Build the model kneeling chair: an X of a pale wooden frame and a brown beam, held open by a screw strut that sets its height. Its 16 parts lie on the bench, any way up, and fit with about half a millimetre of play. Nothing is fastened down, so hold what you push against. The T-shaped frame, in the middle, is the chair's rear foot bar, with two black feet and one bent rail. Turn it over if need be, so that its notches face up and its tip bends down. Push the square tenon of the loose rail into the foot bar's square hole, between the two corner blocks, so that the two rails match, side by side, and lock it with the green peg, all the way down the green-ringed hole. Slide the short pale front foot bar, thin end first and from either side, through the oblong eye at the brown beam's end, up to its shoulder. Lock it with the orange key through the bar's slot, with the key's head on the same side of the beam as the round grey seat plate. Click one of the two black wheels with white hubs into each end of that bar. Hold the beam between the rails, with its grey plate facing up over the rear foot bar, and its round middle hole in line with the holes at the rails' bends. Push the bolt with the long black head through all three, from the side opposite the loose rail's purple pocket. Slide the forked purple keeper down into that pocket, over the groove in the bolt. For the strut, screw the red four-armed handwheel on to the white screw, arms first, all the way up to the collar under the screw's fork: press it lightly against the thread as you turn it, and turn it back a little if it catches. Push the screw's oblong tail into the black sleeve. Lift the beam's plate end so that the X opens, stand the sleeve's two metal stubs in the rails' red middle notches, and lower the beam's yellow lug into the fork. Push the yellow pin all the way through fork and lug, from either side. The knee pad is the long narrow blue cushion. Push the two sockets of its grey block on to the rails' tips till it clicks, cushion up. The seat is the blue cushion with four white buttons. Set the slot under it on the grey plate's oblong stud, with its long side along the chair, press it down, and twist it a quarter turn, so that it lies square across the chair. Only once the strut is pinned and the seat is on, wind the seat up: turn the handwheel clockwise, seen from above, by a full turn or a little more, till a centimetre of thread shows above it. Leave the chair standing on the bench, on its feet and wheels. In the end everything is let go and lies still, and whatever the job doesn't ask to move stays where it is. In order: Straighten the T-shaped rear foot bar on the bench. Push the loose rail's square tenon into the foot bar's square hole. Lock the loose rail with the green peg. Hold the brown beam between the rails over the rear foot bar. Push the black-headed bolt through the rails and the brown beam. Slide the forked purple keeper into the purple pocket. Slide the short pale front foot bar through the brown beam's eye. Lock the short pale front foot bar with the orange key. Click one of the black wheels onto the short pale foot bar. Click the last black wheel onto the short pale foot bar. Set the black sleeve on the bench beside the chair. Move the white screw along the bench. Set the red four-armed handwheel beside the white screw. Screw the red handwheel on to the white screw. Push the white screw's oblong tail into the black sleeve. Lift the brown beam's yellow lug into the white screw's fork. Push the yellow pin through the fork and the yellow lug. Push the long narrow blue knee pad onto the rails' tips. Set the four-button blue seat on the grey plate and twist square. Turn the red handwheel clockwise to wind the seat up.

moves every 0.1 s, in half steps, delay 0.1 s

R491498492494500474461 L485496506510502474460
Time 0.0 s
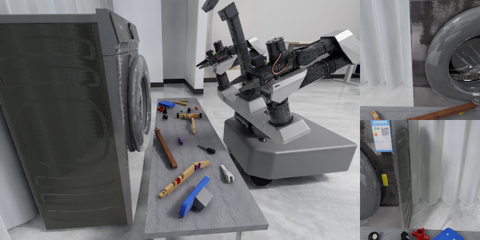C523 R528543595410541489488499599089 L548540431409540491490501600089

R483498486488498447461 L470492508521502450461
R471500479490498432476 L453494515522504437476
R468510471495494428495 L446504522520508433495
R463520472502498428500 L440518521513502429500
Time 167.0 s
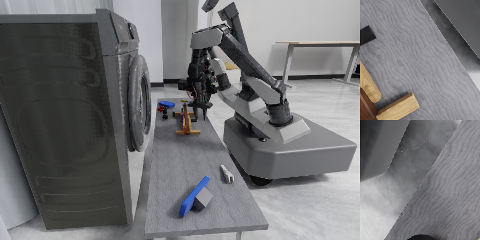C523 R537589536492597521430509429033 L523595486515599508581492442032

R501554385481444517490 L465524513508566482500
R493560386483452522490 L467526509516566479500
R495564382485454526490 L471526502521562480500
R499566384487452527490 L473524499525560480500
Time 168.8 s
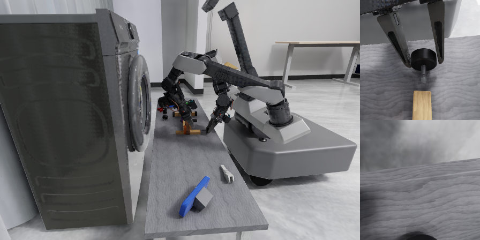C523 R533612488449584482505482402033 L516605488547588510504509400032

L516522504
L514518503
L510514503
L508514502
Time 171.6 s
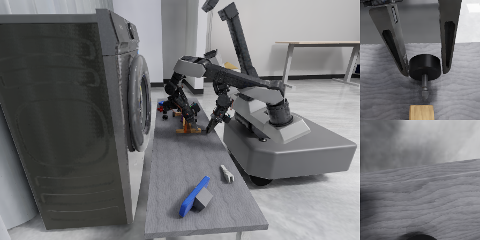C523 R533612487449584482505482402033 L520609488549587500504498400017

L497498501
hold
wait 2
R497500505499498497490
R499500511500494496490
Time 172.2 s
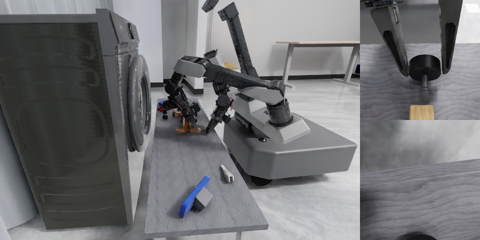C523 R533612487449584481505481402033 L520609488549587500504498400017

R494500510
R486498504
R490498501
R495498502
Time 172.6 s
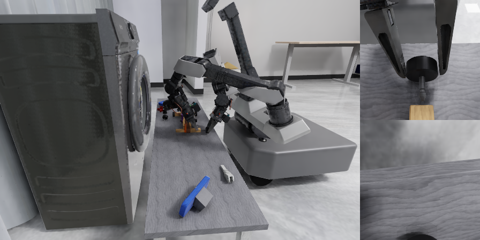C523 R533612488451585481507482402033 L520609488549587500504498400017

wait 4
R502502504
R506504506
R502504504
R496502500
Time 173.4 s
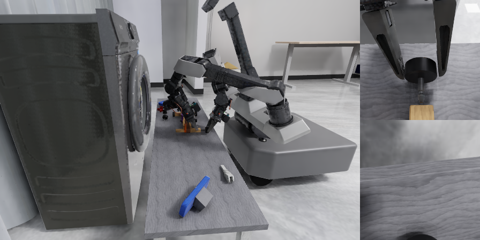C523 R533612489451585481507482402033 L520609488549587500504498400017

R497500498
hold
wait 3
R500502500499500497490
R496502500
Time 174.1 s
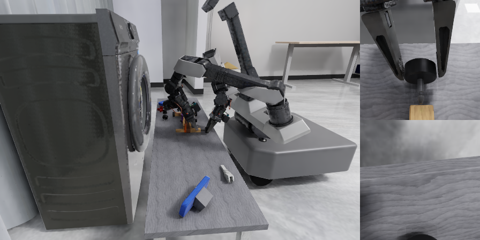C523 R533612488452585481507481402033 L520609488549587500504498400017

R488500500
R487498499
R488498498
R489498499
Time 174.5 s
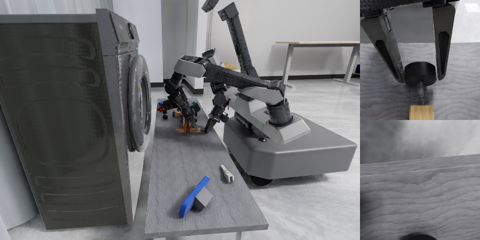C523 R531613489452586481507482402033 L520609488548588500504497400017

R491498500
R492498498
R491498500
R492498498
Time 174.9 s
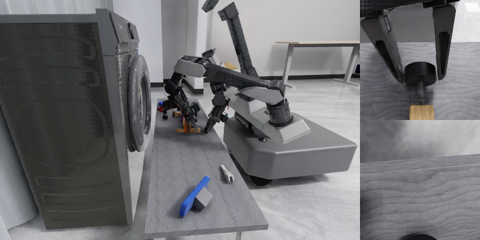C523 R531613489453586481508482402033 L520609488548588500504497400017

R494498499
R494498499
R494498499
R496498500
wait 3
R504500500
R511502501
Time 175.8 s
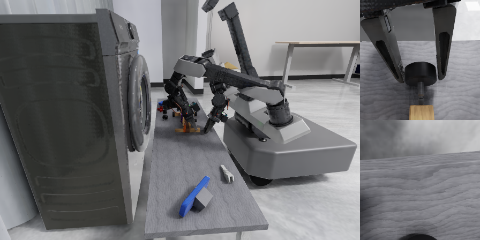C523 R531613489453586481507482402033 L519609489548588500504498400017

R514502503
R514504503
R514504503
R512504502
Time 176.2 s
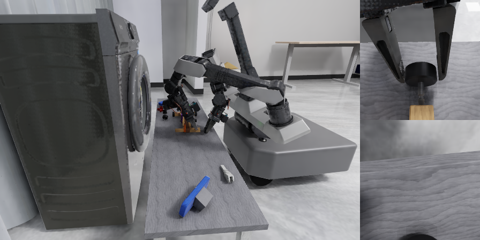C523 R531612489452585480506481402033 L519608489548588500504498400017

R512504502
R512504502
R512504502
R512504502
R510504503
R507504504
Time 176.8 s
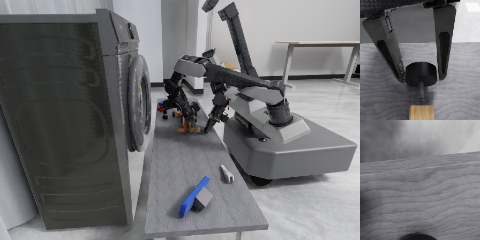C523 R531612488452585480506481402033 L520608489548588500504498400017

R503502502
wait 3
R506498501
R508494502499500502490
R502494501
R496496500
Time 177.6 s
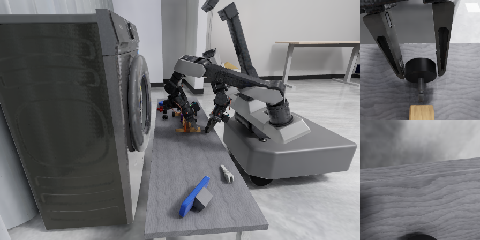C523 R533612489452585480507481402033 L520608489548587500504498400017

R492498498
R494498499
R494498499
R494498499
R496498500
R496498500
R497498498
hold
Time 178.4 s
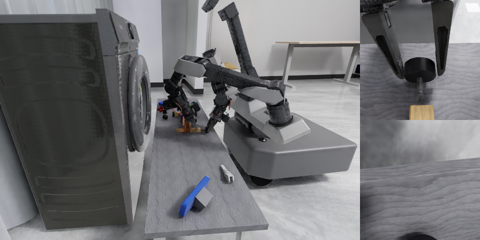C523 R532612489451585480507481402033 L520608489548587500504498400017

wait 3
R499498497
R498498499
R497498501
R497502505
R497504505
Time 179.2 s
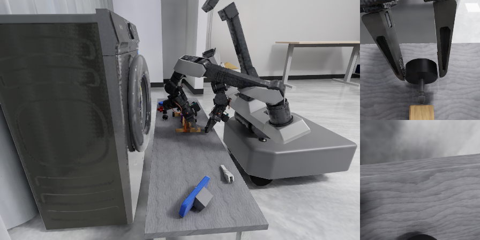C523 R532612489451585480506481402033 L520608489548587500504498400017

R496506502
R498506499
R498502496
R496498495
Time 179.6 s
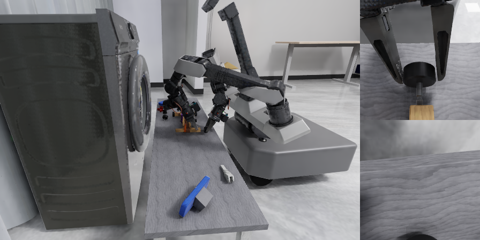C523 R531612489451585480506481402033 L520608489548588500504498400017

R496496500
R498498503
R498502503
R497506501
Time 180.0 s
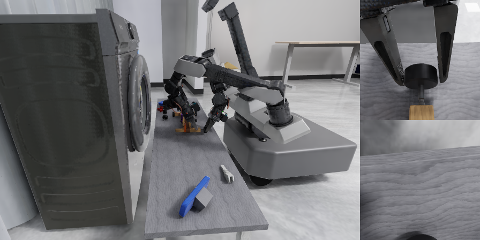C523 R530611489451585480506481402033 L520608489548588500504498400017

R498506499
hold
R502504501
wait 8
R493498501
R485498498
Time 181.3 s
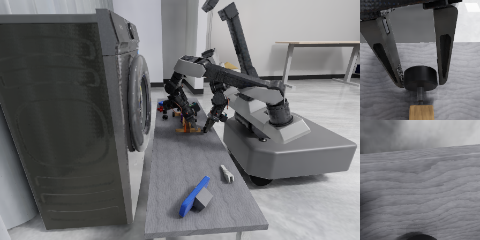C523 R530612489451585480507481402033 L520609489548588500504498400017

R487496499
R485496498
R483496497
R483496497
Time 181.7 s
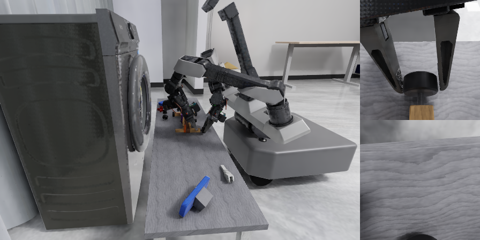C523 R527612488451585480507481402033 L520609489548588500504498400017

R483496497
R483496497
R483496497
R488496498
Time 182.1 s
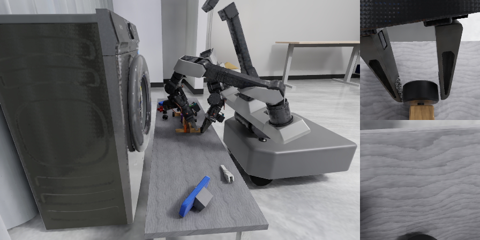C523 R525612488451585480507481402033 L520609489548588500504498400017

R494498499
R494496499
R494496499
R494498499
R494498499
R494498499
R494498499
R496498500
hold
R497500501500500500520
R497500501500500500520
R497500501500502500515
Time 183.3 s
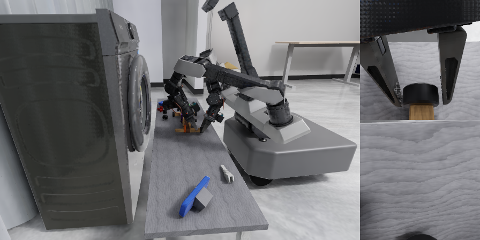C523 R524612488451585481506481402043 L520608489549587500504498400017

R510498499 L494504499
R511498497 L494504499
R509500500 L497504498
R506500501 L497504498
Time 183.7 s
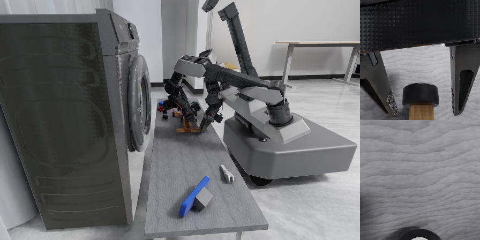C523 R524612488451585480506481402051 L520608489549587500504498400017

hold
hold
hold
hold
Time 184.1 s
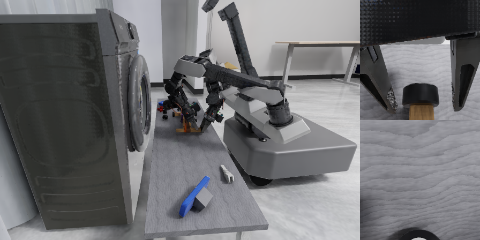C523 R524612488451585480506481402051 L520608489549587500504498400017

R514476508
R529452514
R527426529
R513416542
R496414571496504500500
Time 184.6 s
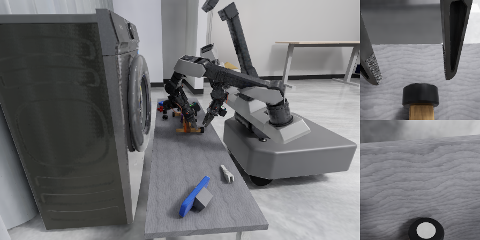C523 R530601494452585481506481402051 L520608489549587500504498400017

R485416591492510498500
R477432593482532487500
R472448583472552480500
R465470563470560476500
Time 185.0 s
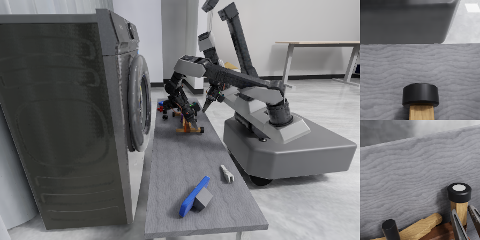C523 R527589511455588481483472406051 L520608489549587500504498400017

R468488544468560475500
R469500531470560476500
R472510525472560477500
R471512518472562477500
